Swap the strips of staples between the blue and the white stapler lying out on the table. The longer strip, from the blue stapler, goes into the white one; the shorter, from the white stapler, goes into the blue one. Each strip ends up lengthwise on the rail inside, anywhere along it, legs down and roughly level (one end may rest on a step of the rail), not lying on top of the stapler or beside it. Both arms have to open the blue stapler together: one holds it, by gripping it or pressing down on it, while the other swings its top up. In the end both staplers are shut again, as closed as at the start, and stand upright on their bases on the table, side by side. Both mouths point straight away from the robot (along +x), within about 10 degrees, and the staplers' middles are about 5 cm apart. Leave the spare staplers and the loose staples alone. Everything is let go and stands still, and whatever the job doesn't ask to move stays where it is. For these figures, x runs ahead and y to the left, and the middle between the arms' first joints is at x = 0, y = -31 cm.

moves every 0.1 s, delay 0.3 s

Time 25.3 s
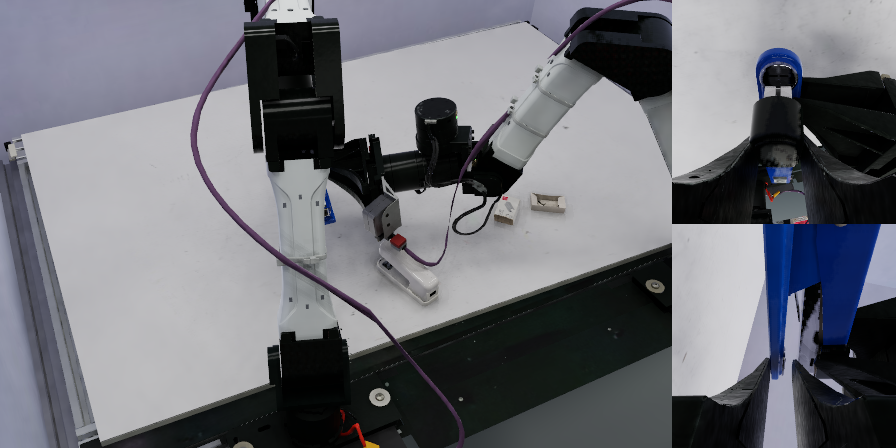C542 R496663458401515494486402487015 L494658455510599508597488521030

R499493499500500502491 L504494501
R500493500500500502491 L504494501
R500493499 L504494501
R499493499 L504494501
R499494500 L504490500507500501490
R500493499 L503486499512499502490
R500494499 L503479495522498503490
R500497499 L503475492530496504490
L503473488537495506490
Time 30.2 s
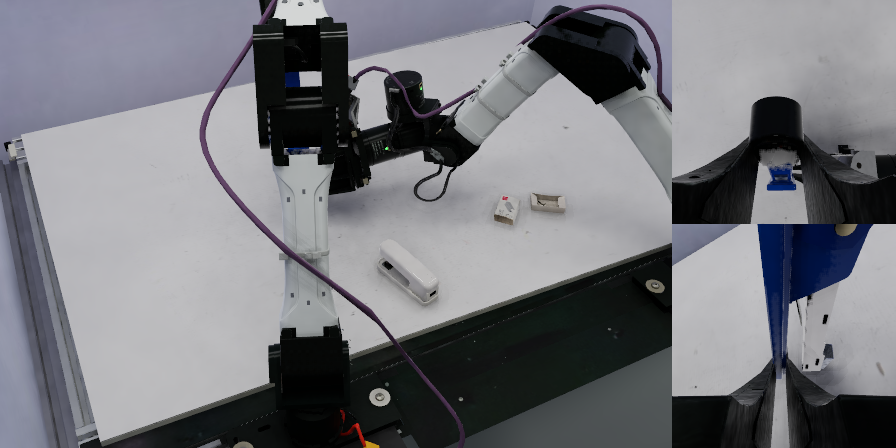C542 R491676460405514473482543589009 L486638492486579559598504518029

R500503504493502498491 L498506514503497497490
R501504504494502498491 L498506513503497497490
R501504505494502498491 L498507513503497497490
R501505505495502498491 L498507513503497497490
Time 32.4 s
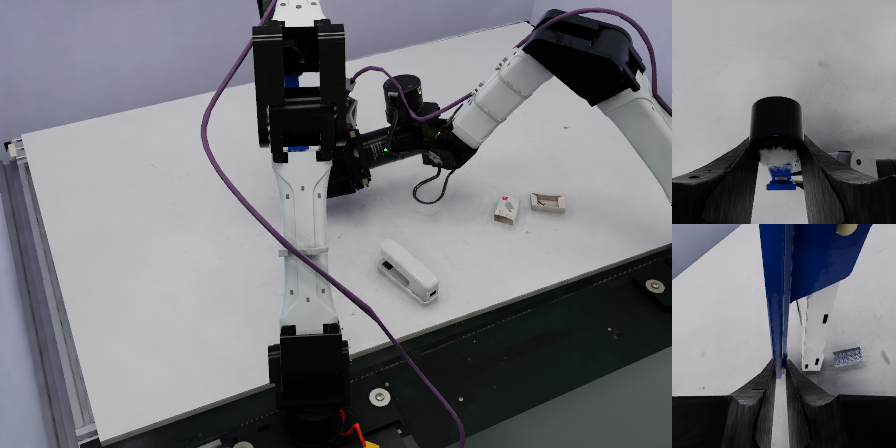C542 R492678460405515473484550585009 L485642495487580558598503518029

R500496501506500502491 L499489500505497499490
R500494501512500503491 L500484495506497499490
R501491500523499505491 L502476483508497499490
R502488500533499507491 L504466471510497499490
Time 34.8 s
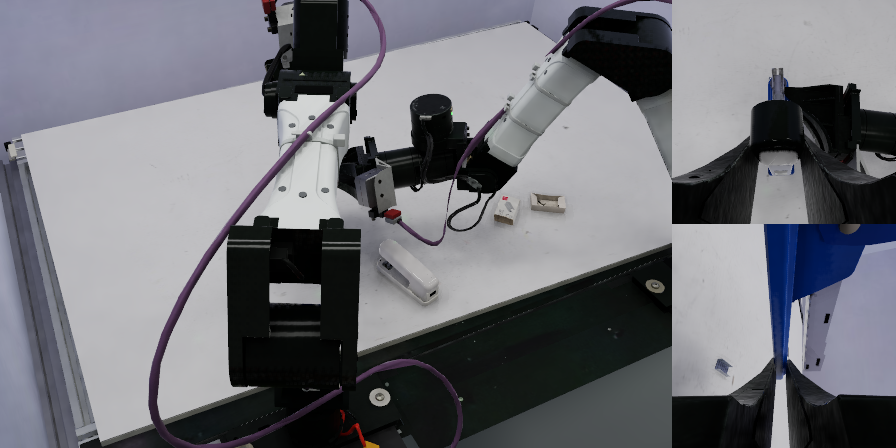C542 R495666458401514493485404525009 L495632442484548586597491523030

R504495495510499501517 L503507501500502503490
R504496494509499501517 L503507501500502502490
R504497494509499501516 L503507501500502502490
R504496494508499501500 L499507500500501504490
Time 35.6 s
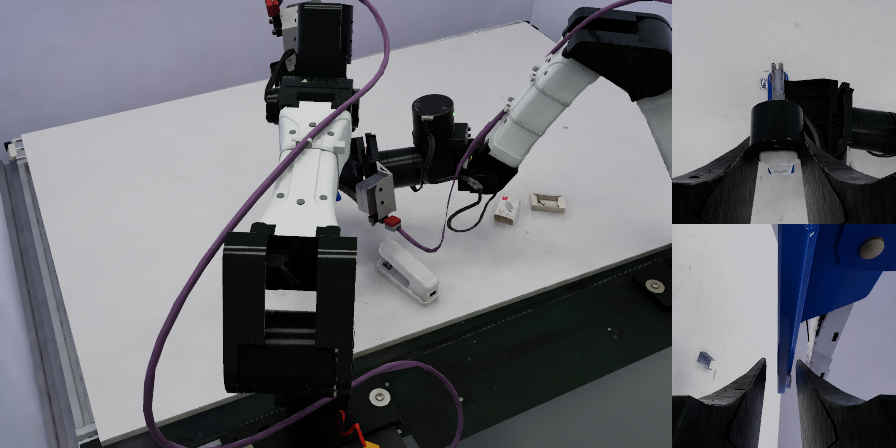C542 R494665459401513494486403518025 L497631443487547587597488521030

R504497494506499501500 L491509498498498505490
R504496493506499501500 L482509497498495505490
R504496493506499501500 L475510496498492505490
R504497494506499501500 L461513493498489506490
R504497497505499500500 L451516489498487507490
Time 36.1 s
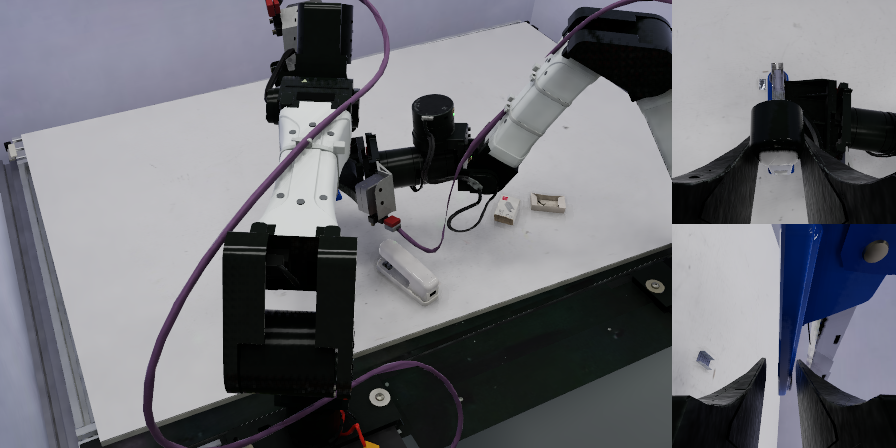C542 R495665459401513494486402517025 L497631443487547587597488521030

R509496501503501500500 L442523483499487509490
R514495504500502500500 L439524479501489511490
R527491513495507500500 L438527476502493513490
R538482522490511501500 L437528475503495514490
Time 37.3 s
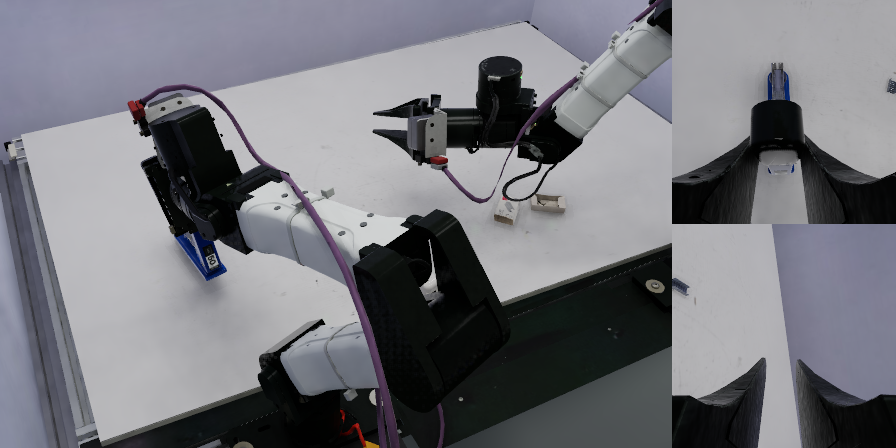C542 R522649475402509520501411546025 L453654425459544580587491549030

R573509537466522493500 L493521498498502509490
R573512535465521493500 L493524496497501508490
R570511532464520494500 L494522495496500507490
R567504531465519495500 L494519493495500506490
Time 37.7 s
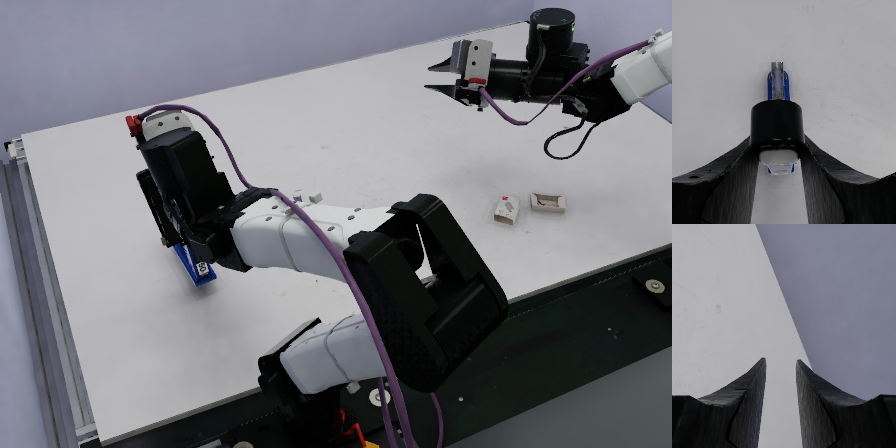C542 R544640490410513541518426565025 L452657426461539583589493545030

R544504516473511497500 L495516492495499505490
R523510501481504497500 L495515492494499505490
R505517489487498496500 L496515492494499505490
R498516487491495496500 L495515492494499505490
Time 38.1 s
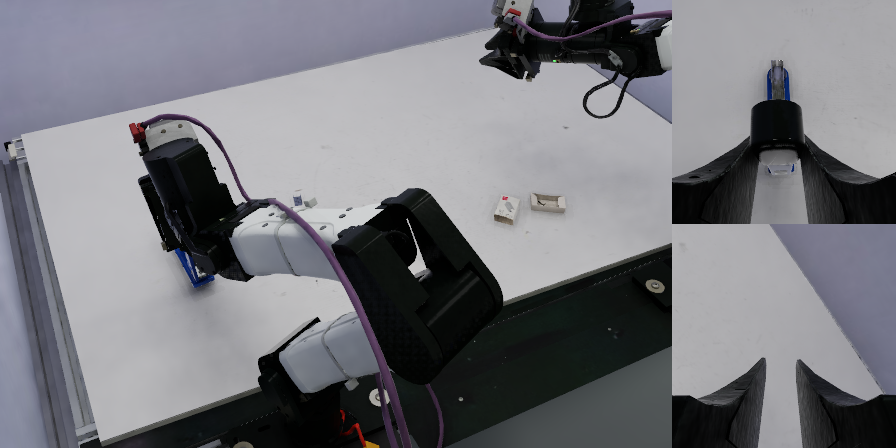C542 R566637505423527557537445575025 L452659427461537584590494544030

R498509491495496498500 L495515492494499505490
R497504493497496499500 L495515492494499505490
R497502494498496499500 L496515492494499505490
R497502494498496499500 L496515492494499505490
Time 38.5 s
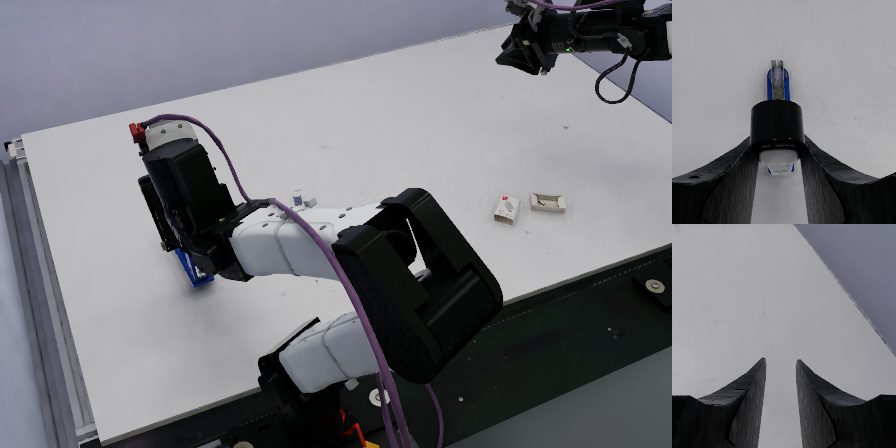C542 R568641504424534555536452580025 L452659427461537584590494544030

R497502495499497499500 L496514492495499504490
R497502495499497499500 L496513492495499504490
R497501495499497499500 L496513492495498503490
R497502495499497499500 L496513492495498503490
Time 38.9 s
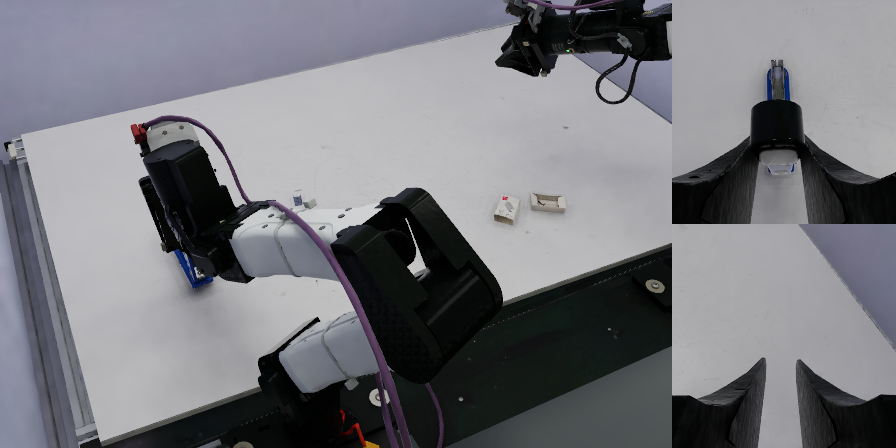C542 R568641503424535555536453580025 L452659427461537584590495544030

R497501495499497499500 L496513492495498503490
R497502495499497499500 L496512492495498503490
R497502495499497499500 L496513492495498503490
R497502495499497499500 L496513492495498503490
R497501495499497499500 L496512492495498503490
R497501495499497499500 L496512492495498503490
R498501496499497499500 L496512492494498503490
R498501496 L496512492494498503490
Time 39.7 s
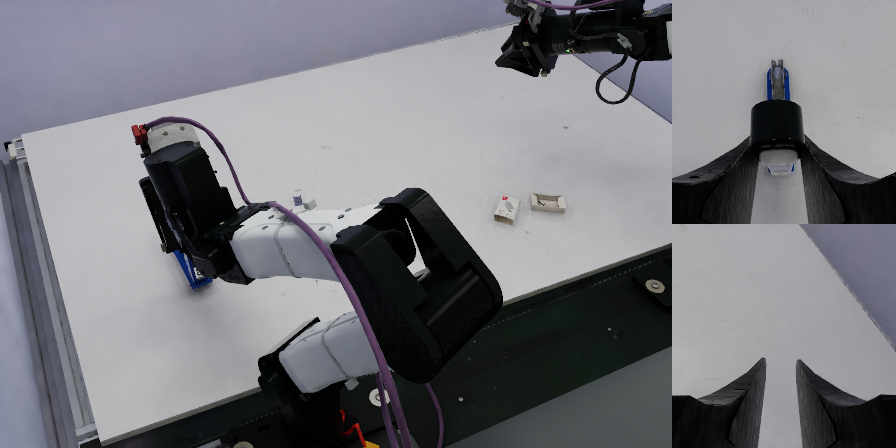C542 R568641503424535555536453580025 L452659427461537584590495544030

R498501497 L496512492495498503490
R498500497 L496512492495498503490
R498500497 L496512492495498503490
R498500497 L496512492494498503490
R498500497 L496512492494498503490
R498500497 L496511493495498502490
R498500498 L496511493495498502490
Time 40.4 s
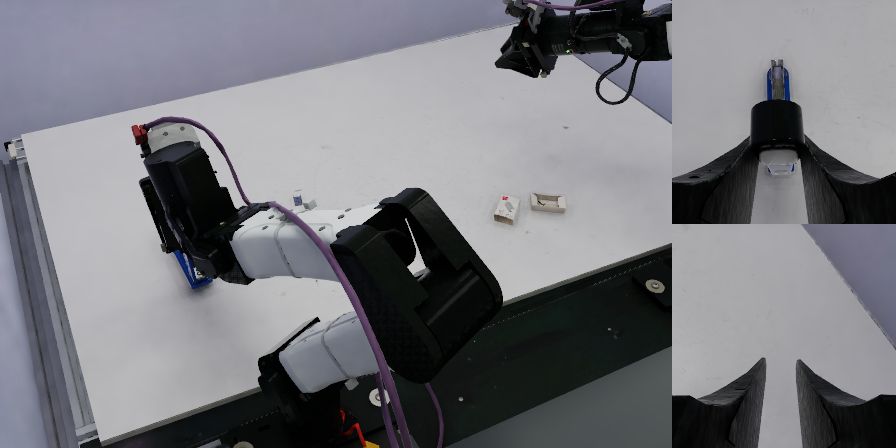C542 R568641503423535554535453581025 L452660427461537584590495543030

R499499499 L497511493495498502490
L497511493495498502490
L497511493495498501490
L497511493496498501490
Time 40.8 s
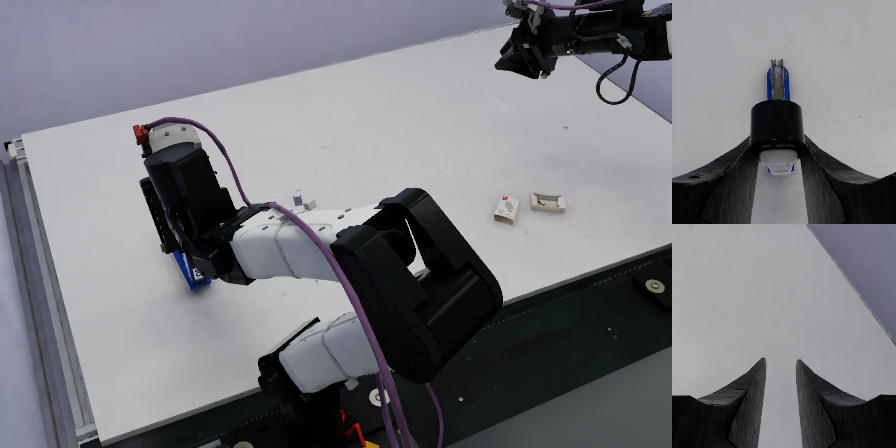C542 R567641502423536552534454582025 L452660427461537584590497543030

L497511493496498501490
L497511493496498501490
L497511493496498501490
L497510494496498501490
L497509494496498501490
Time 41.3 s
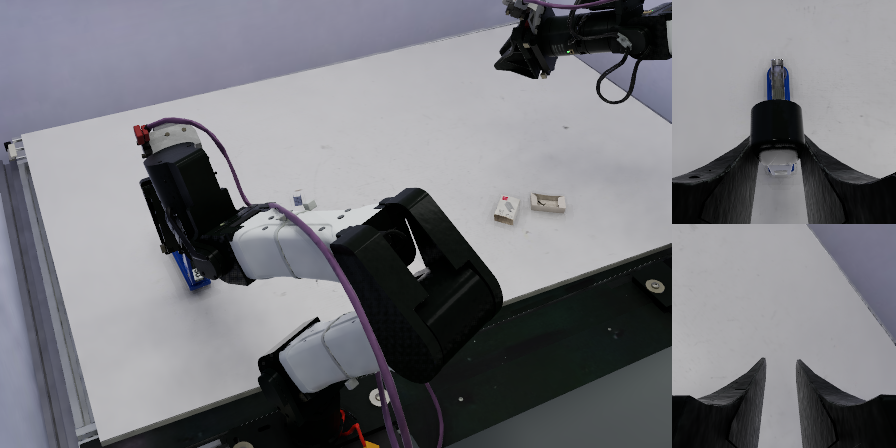C542 R567641502422536552534454582025 L452660427461537584590497543030

L498508495496498501490
L498508495496498501490
L498508495496498501490
L498508495496498501490
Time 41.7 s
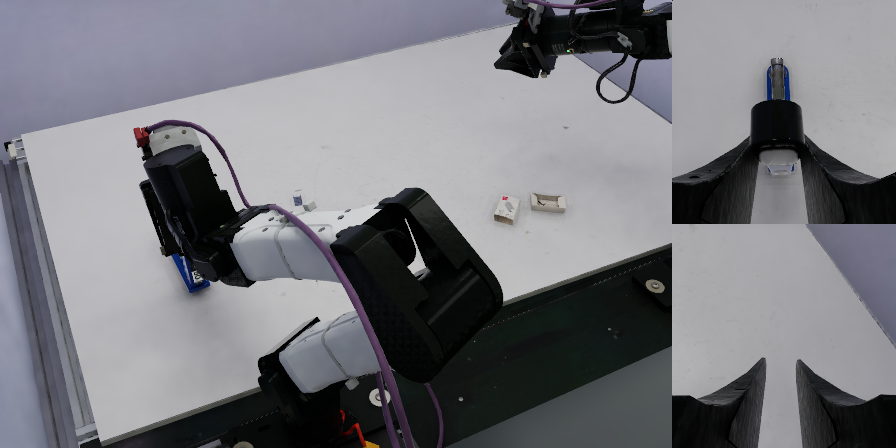C542 R567641502422536552533453582025 L451661426461537584590497543030

L498508495496498501490
L499507496497499500490
L499507496
L500506497
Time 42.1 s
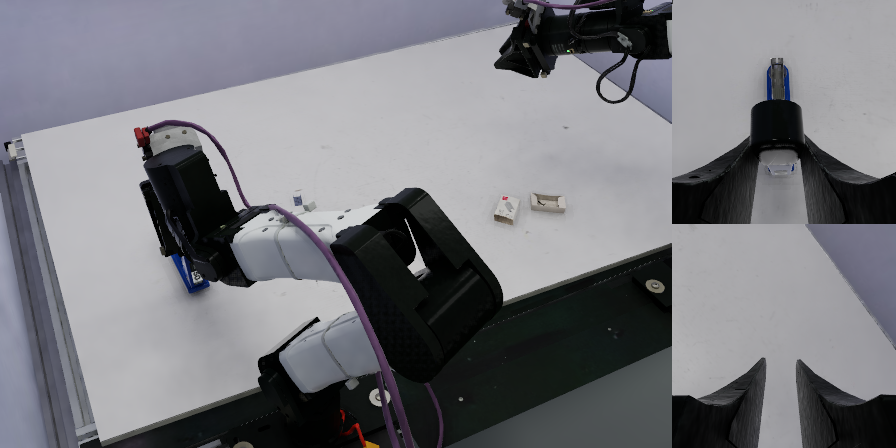C542 R567641502422536552533453582025 L451661426460538584590498544030

L500506497
L500506497
L500506497
L500506497
L500506497
L500505497
L500505498
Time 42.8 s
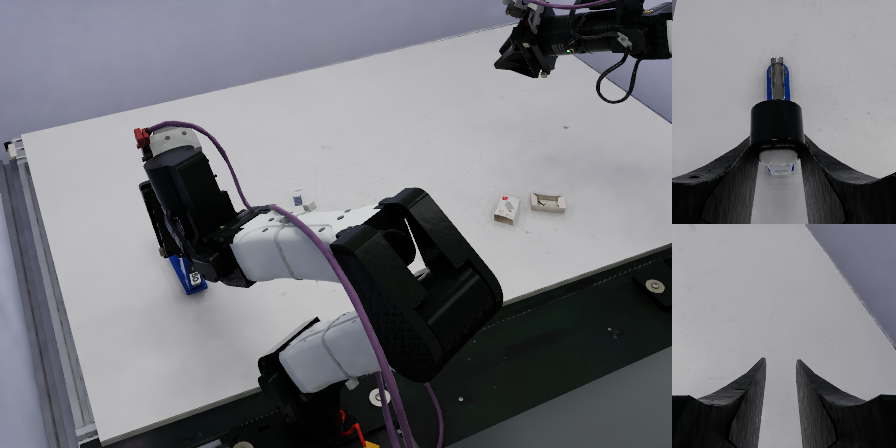C542 R567641502422536552533453582025 L451661426459538583590499544030

L500504498
L500504498
L500504498
L500504498
L500504498
L500504498
L500504498
L500504498
L500502499499500500506
L500500500500500500500
L500500500500500500537
L500500500500500500536
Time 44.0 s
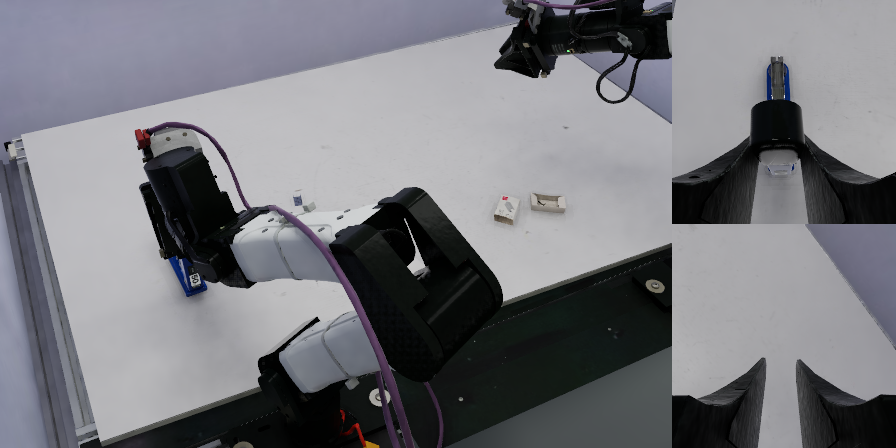C542 R567641502422536552533453582025 L451661426459538583590499544030

L500500500500500500528
hold
hold
hold
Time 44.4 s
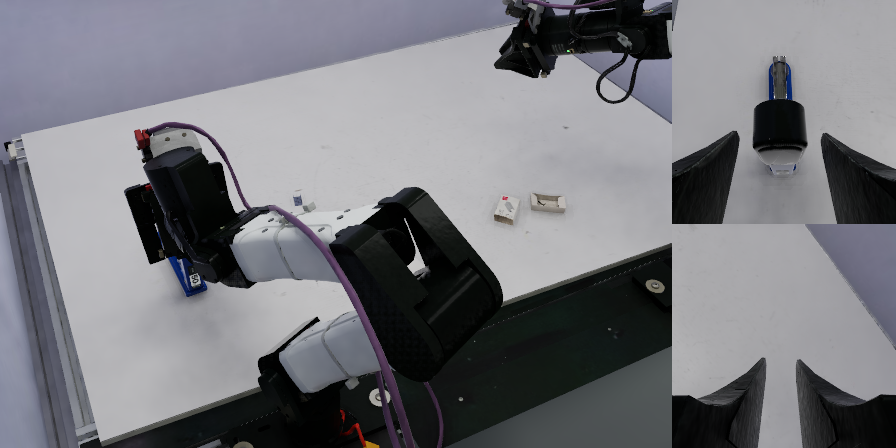C542 R567641502422536552533453582025 L450662425459538583589500545065

hold
L502498498
L504496496
L507491488
L511486481
L517481475
L523480473499504498500
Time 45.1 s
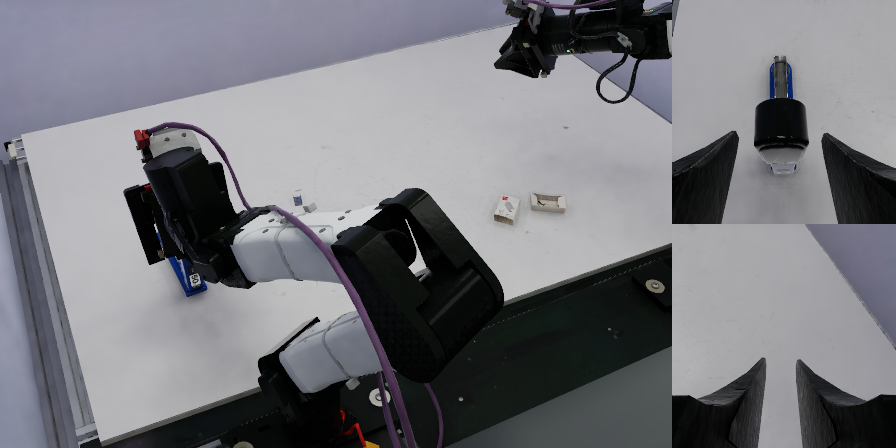C542 R567641502422536552533453582025 L451661424458538582589500545065

L533483482498510496500
L540483491498515496500
L552488507496519494500
L561496516492520491500
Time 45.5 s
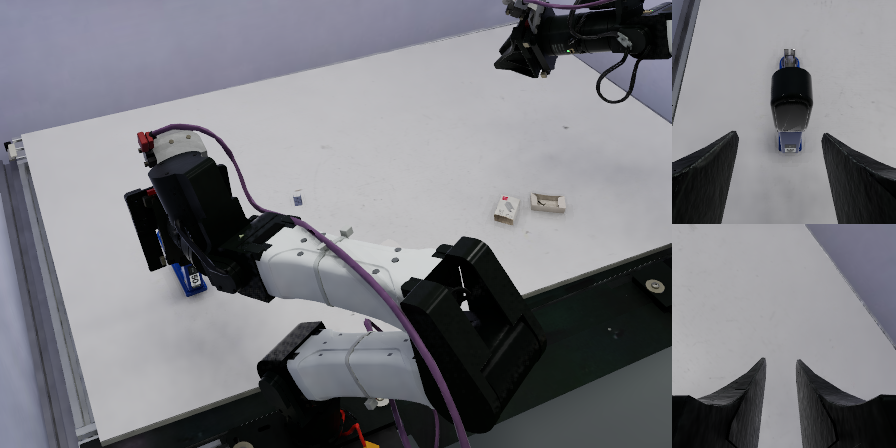C542 R567641502422536552533453582025 L454655416454535582588502548065

L569502522487515486495
L565504519482506484495
L558509514476493480500
L551514510471483479500
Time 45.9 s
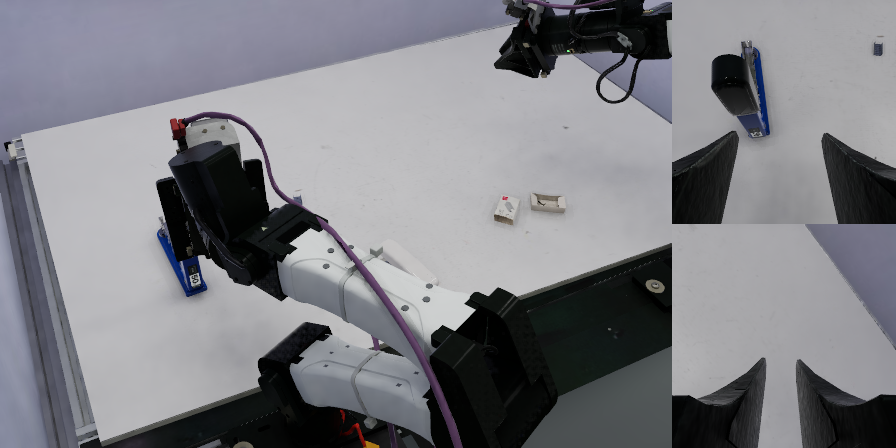C542 R567641502422536552533453582025 L471653420476542587596500526064

L547517508469477479500
L546515507469474480500
L547512508470474480500
L552509509471475480500
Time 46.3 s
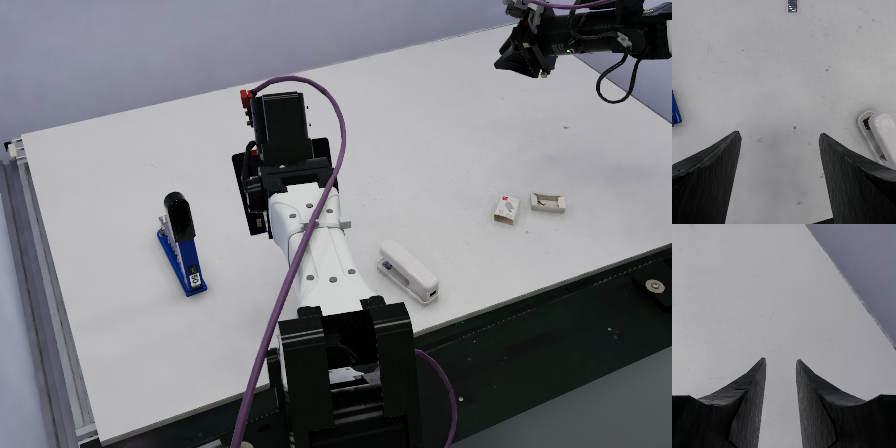C542 R567641502422536552533453582025 L494658427491568572597489522061

L553509508472478480500
L554508506473480481500
L546510502475483483500
L541511498477486485500
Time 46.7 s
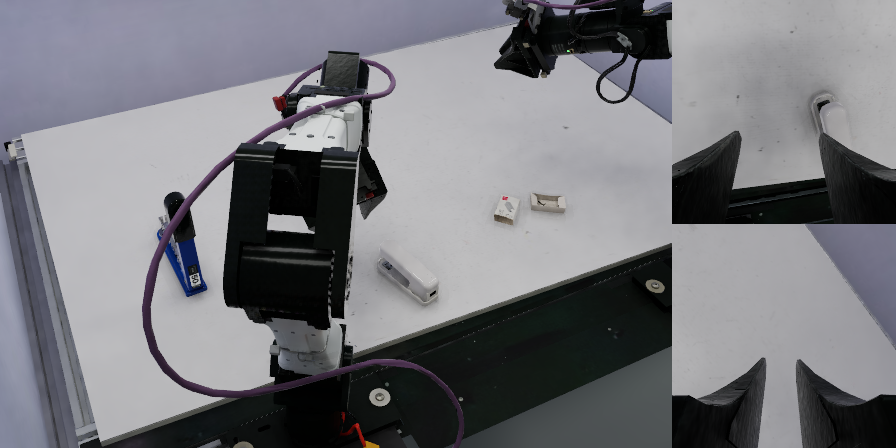C542 R567641502422536552533453582025 L509665432494590544589484543061

L529513493480489490500
L519513491483493494500
L512506491489495497500
L509499493493497498500
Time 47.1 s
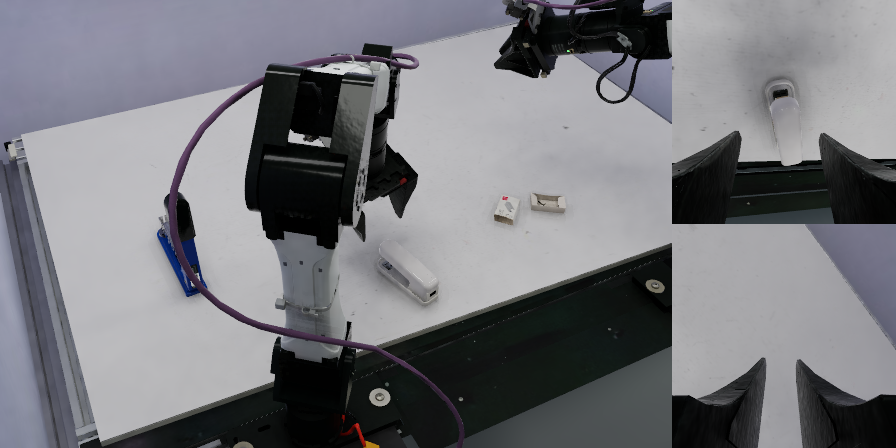C542 R567641502422536552533453582025 L520672434501597523580486558061

L507492495497498498500
L507491496497499499500
L507491496
L506491496
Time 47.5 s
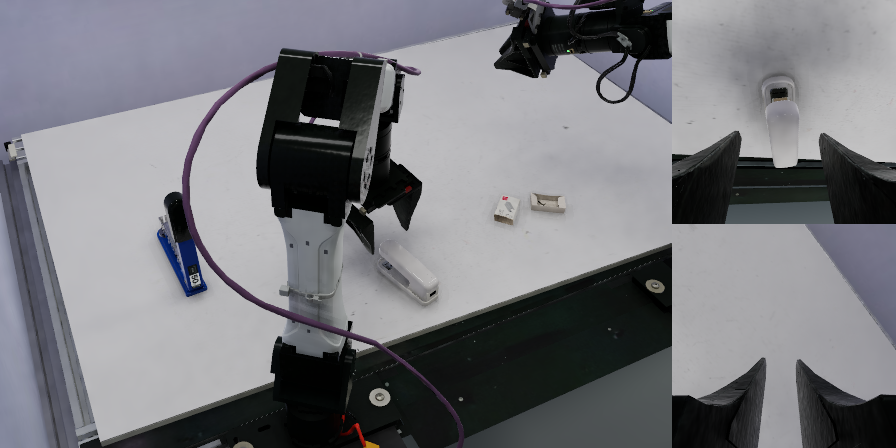C542 R567641502422536552533453582025 L521675433502599515578489562061

L506492495
L506493495497499499500
L506493495497499499500
L506493495
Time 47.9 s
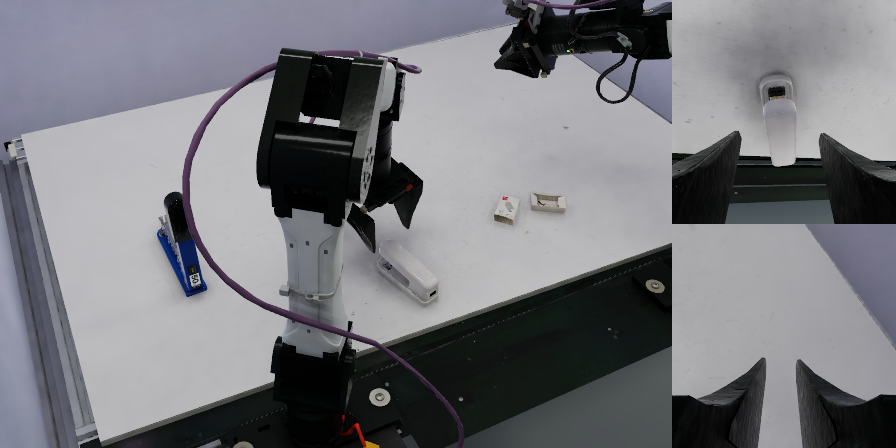C542 R567641502422536552533453582025 L521675434502599515578489562061

L506493495
L506493495
L506493495
L506493495
L505494496
L503496496
L501499497
L500500498
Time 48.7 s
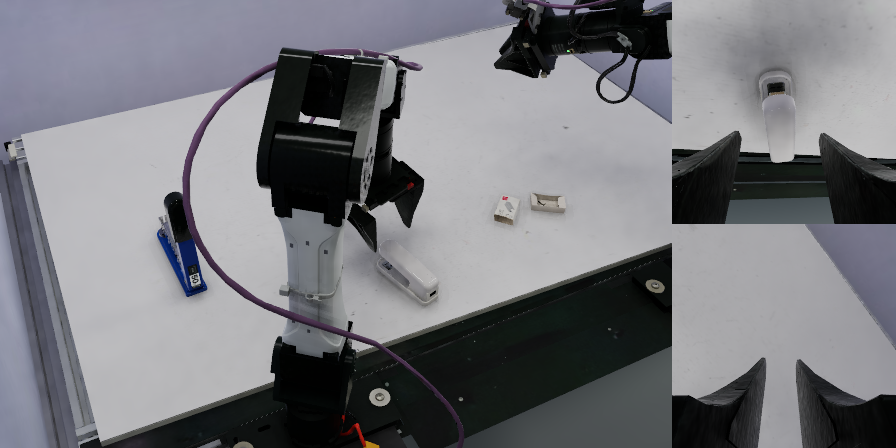C542 R567641502422536552533453582025 L522673433503599514577489563061

hold
hold
hold
hold
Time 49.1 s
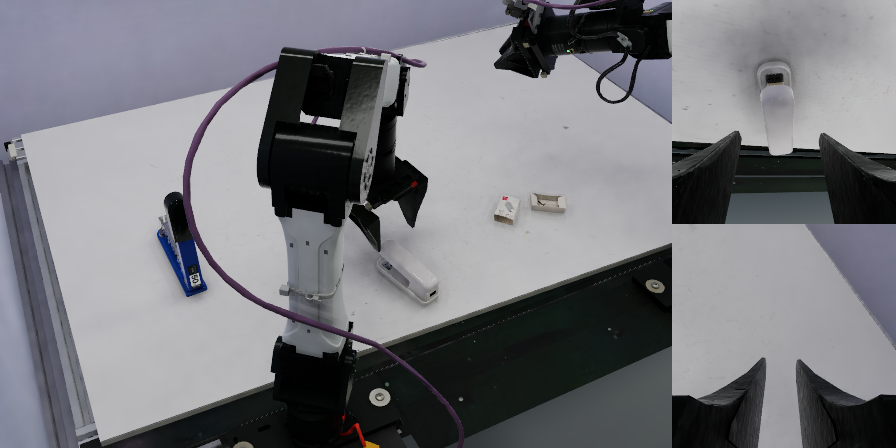C542 R567641502422536552533453582025 L523673432503599513577490563061

L500503501
L501505500499500501500
L503512499496499501500
L505518499494499502500
L505522498492499502495
L505522498492499502495
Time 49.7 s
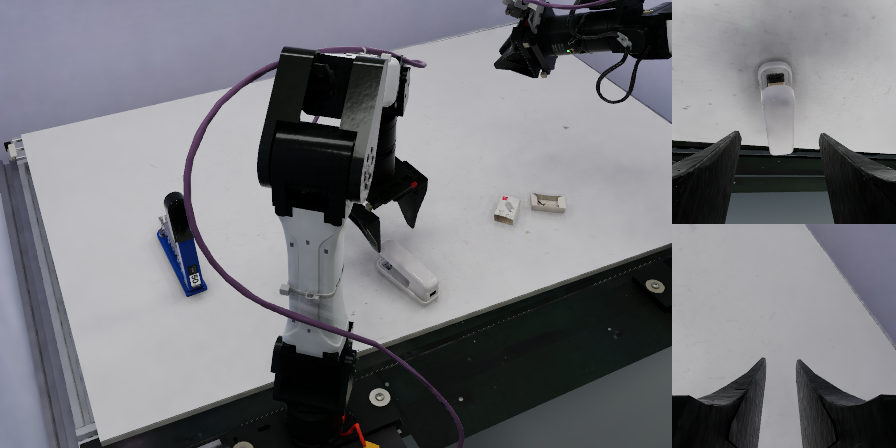C542 R567641502422536552533453582025 L523674432502599511577491563061

L503519498493499502492
L502517498494499502495
L501510499497499501485
L501505500499500501487
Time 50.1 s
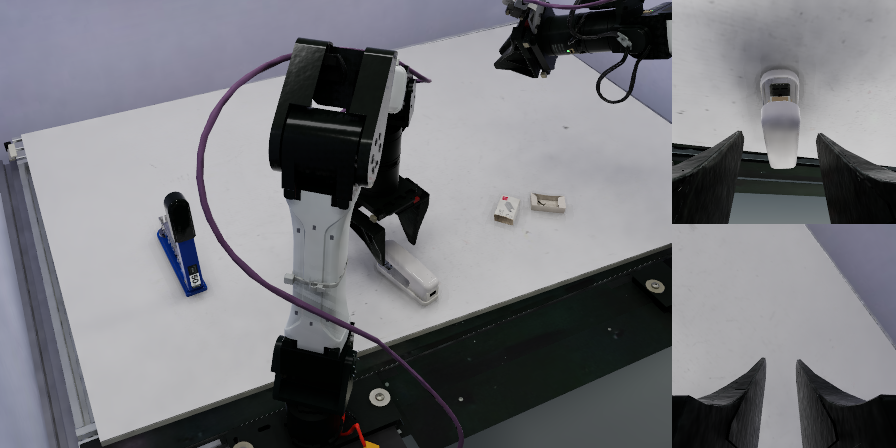C542 R567641502422536552533453582025 L524681431500600502577499564056

L501500501501500500491
hold
hold
hold
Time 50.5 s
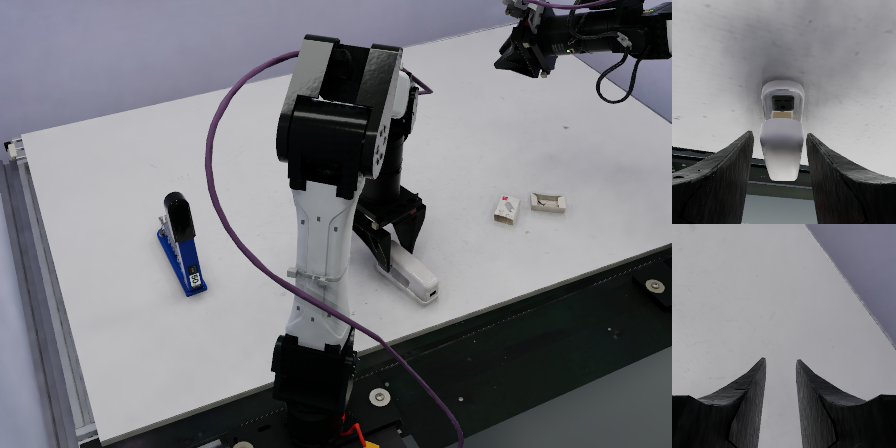C542 R567641502422536552533453582025 L525684430499600497576503565040

L500500501501500500460
L500500501501500500460
L500500501501500500473
L500500500501500500473
L500500501501500500473
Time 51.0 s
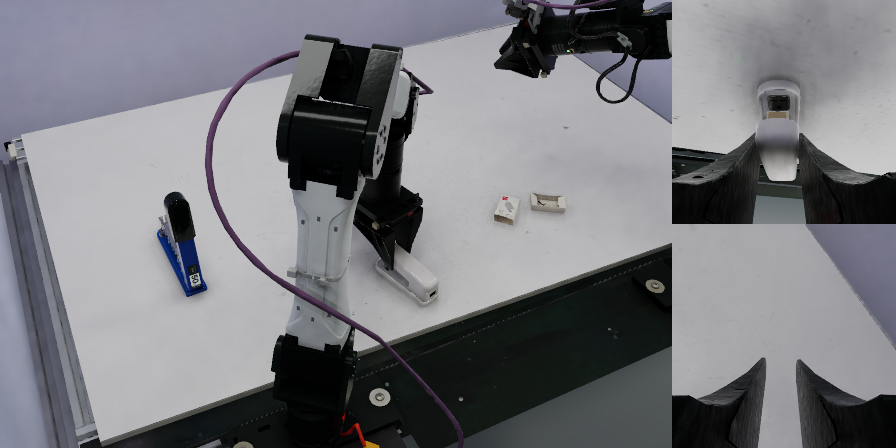C542 R567641502422536552533453582025 L525684430499600497576502565027

R495501496502499500500
R490503493505497500500
R476506485512492499500 L501494502503500499490
R464511477518488498500 L501489503505500499490
R452519469525484497500 L498476507510501498490
R445520466530482497500 L496463511514502496490
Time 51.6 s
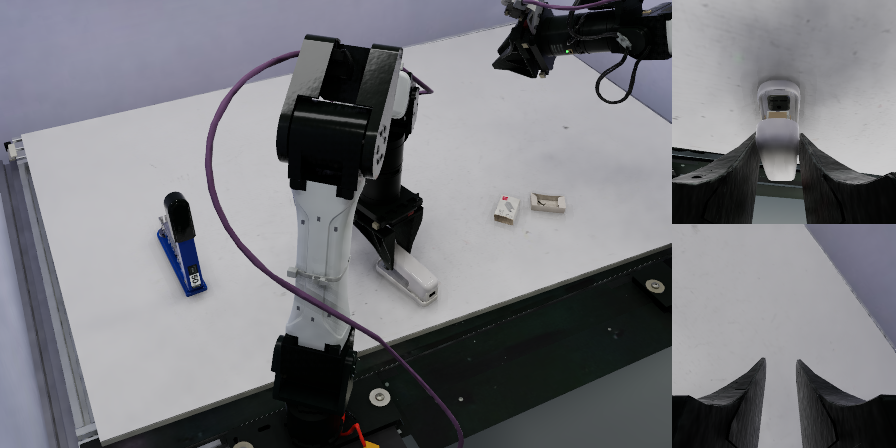C542 R564640501420533550531451581025 L525684430499600497576502565028

R441515466535481499500 L484454518516505496490
R439508467538481501500 L472451523515508496490
R439503467540480503500 L455457528510512498490
R440500466541480504500 L445465528505516499490
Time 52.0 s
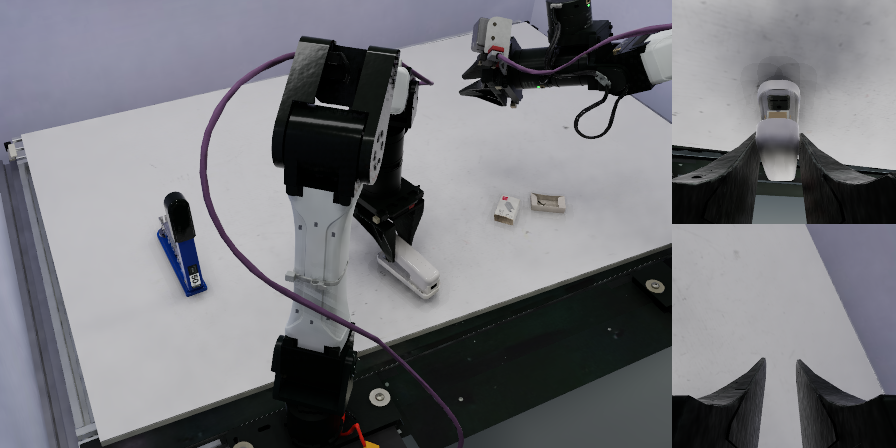C542 R547650488412530537509434574025 L525677432502600507577494564028

R440499465541480504500 L441471525501519500490
R439495464541479505500 L440477523498522501490
R435489464541478506500 L442482520496523501490
R433486463540477508500 L443482518496524501490
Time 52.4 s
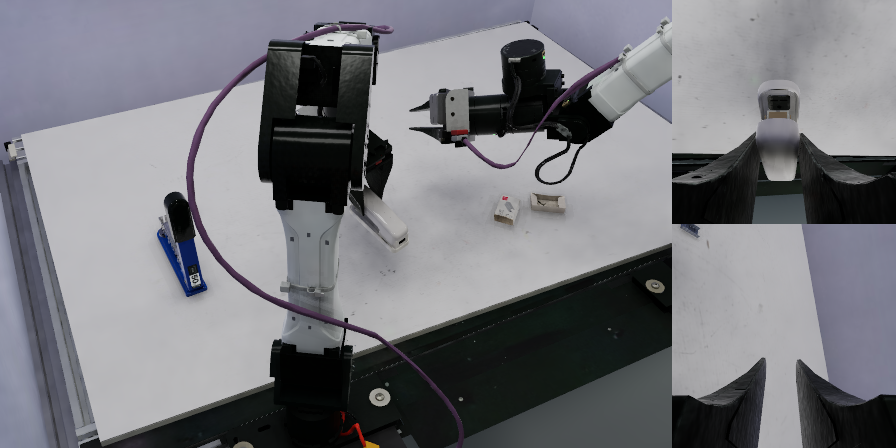C542 R528659475405523522490414549025 L509664445504598519580485558028

R440489463537478507500 L452483515497523500490
R447495463533479505500 L460486512497522499490
R462498470526484504500 L477493504495519498490
R473499476520487503500 L490499500494516498490
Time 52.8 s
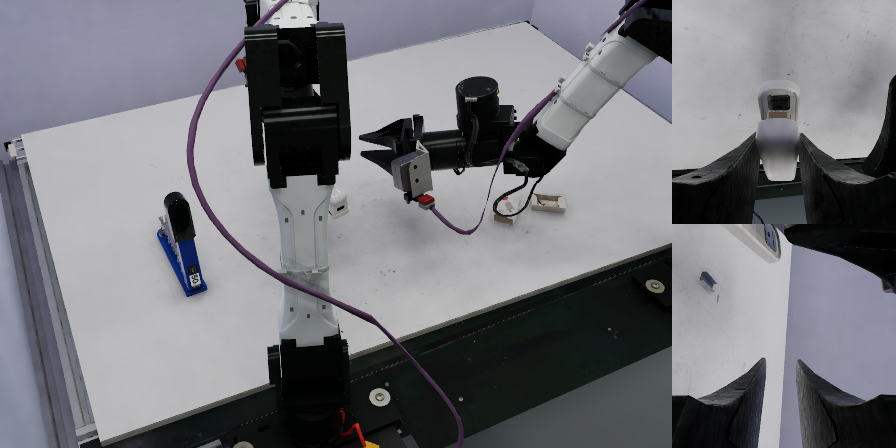C542 R507662465402517507484402514025 L491658455505598518588487546028

R485497485513492503500 L499502494495511498490
R492495490508495503500 L501501492496508498490
R496493492504497503500 L501499493498505498490
R497492493502497503500 L501499495499504498490
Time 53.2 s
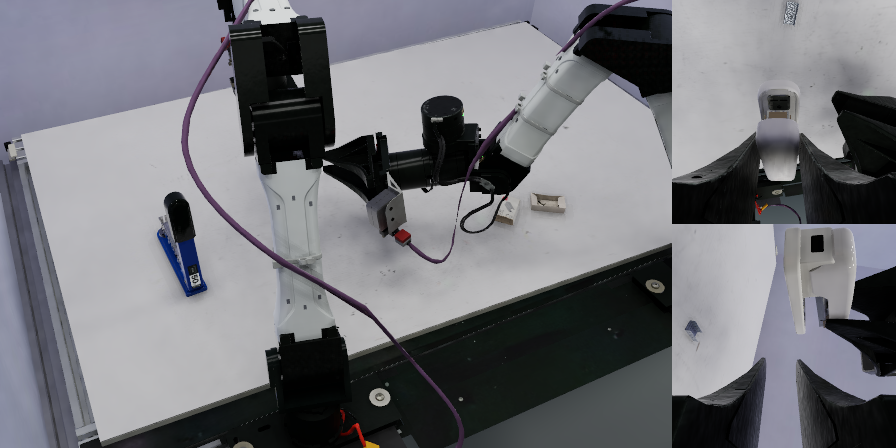C542 R498664459401517497484402493025 L485657459507599515593488535028

R497493493502497503500 L501498497499503498490
R497493493501497503500 L501498497499503498490
R497493494501498503500 L501498497499503498490
R497493494501498503500 L501499498500503498490
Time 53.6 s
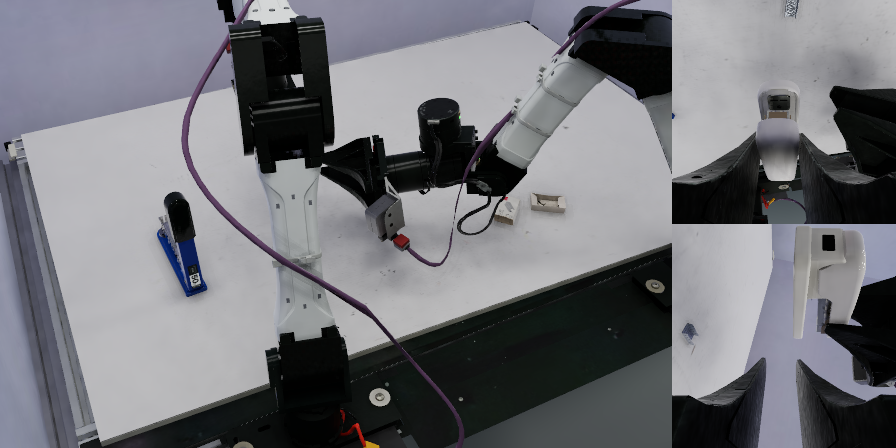C542 R497664458401517496484402488025 L485657458508599513594489532028

R498494494501498503500 L501499498500502498490
R498494494501498503500 L500500498500502498490
R498494494501498502500
R498495494 L500500498
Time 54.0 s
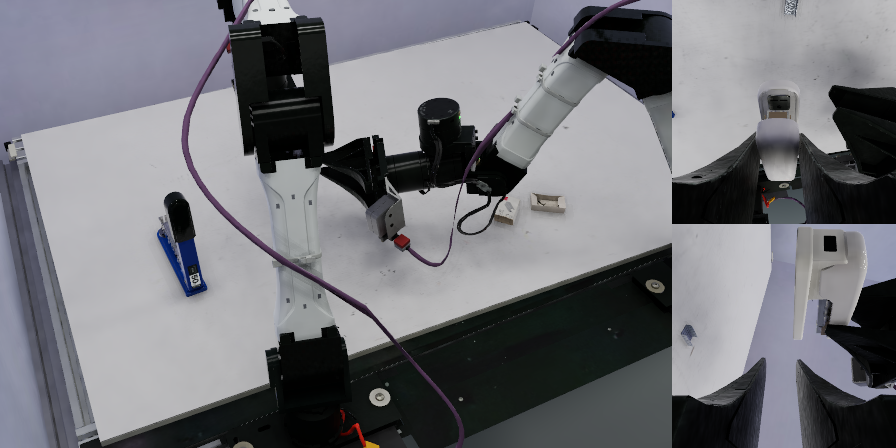C542 R497664458401516496484402488025 L485657457508599513594488532028

R498495494
R498495494
R498495495
R498495495 L499500498
R498495494 L499500498
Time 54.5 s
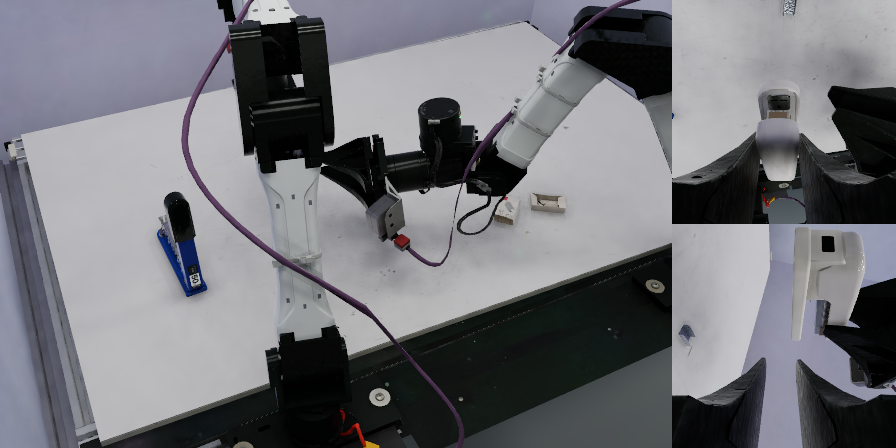C542 R497664458401516496485402487025 L485657457509599513594488531028

R498495494 L499500498
R498495495 L499500498
R498495495 L499500498
R498495495 L499500498
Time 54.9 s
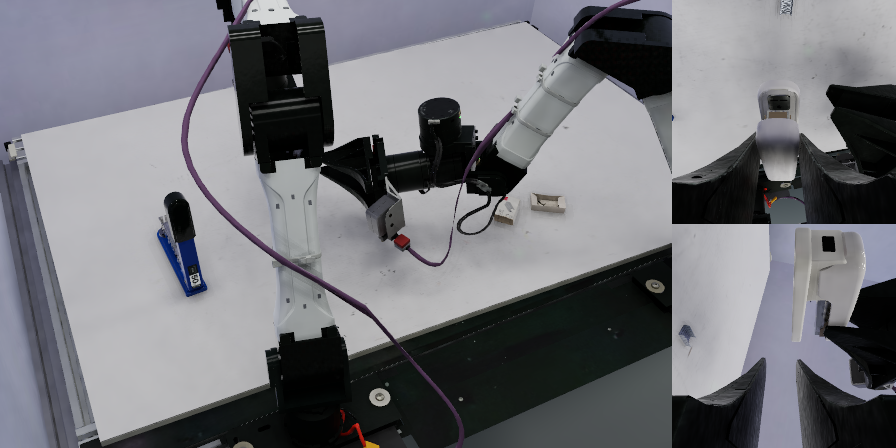C542 R497664458401516495485402487025 L485657457510599513595487530028

R498495495 L499500498
R498495495
R498496495
R498496495
R499497496
R499497498
R500497499
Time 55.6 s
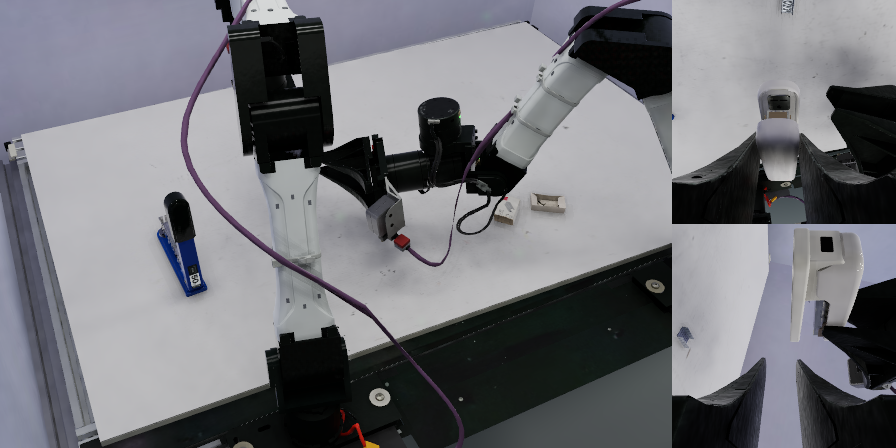C542 R497663457401516494485402487025 L485657457510599513594487530028

R500497499
R500497499 L500501500
R500497499 L500503500499500500490
R500497499 L500503500
R500497499 L500502500
R500497499 L500502500
R500497499 L500502500
R500498500 L500502500
L500502500
L500502500
L500502501
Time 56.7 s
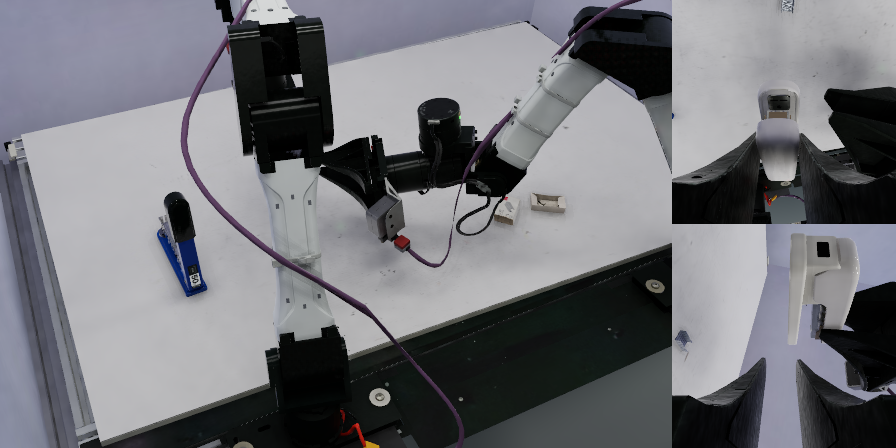C542 R497663457401515494486402487025 L485657457510599512594487530028

L500502501
L500502500
L500502501
L500502501
L500502501
L500502501
L500502501
L500502501
L500502501
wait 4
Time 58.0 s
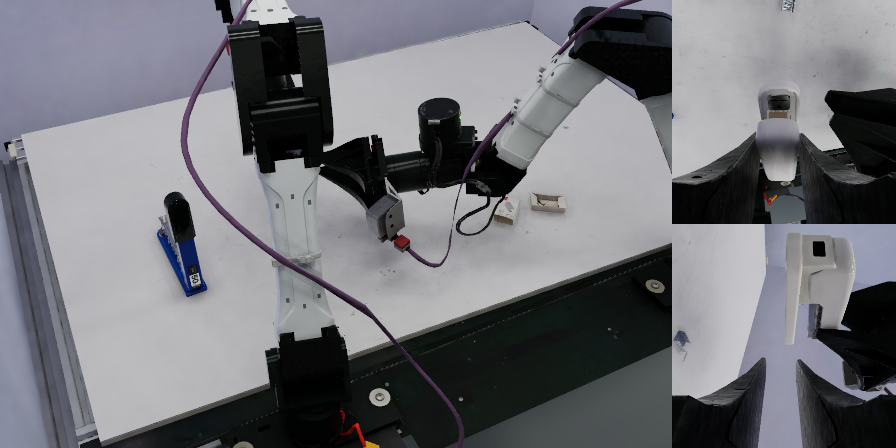C542 R497663457401515494486402487025 L485657457510599511594487530028

hold
L502499501
R500501500 L504499501500502500490
L510499502500503500490
L516499502500505500490
L522499503501507500490
L525499503501508500490
L523499503501507500490
L519499502501506500490
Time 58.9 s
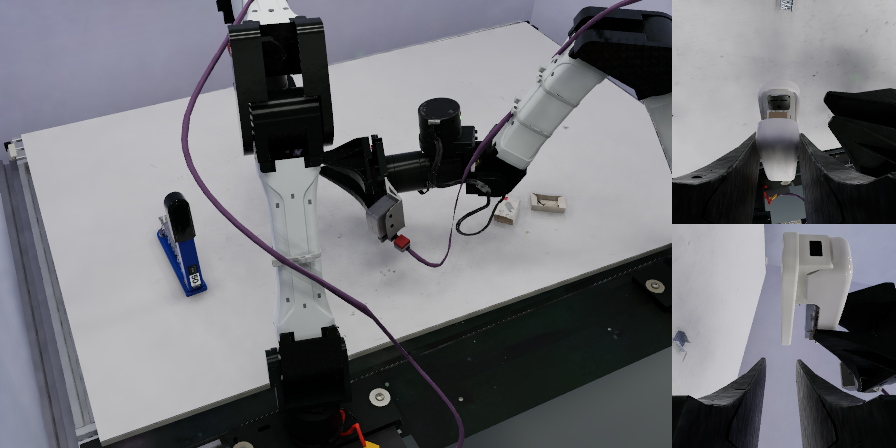C542 R497663457401515494486402487025 L487658457510599511595487528028

L515499502501505500490
L512499501501504500490
L509499501501503500490
L508499501
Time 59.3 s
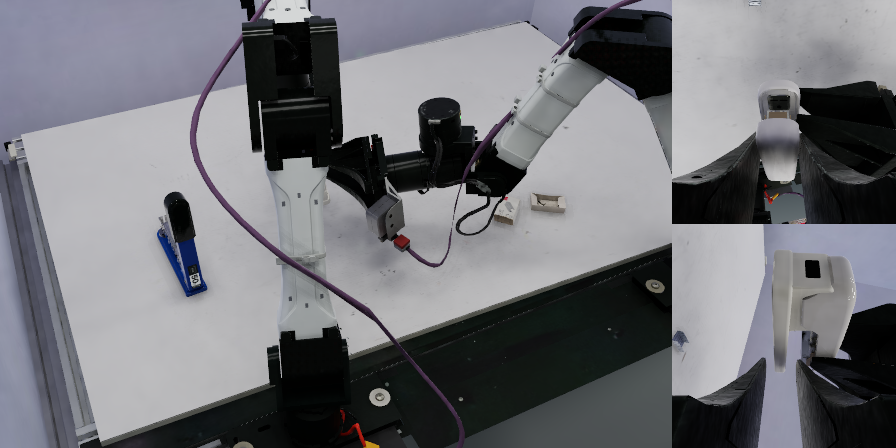C542 R497662457401514494487402487025 L494658457511599510597487522028

R500500500500500500492 L506499501
R500499500500500500492 L506499501
R500499500500500500476 L506499501
R500500500499500499482 L505499501
